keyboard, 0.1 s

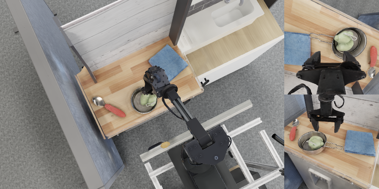R 31 974 197, -8 100 1, -65 -4 -76, 56. Camera 1053, 0 99 17, 100 0 0

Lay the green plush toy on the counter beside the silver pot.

> a2 s3 q1
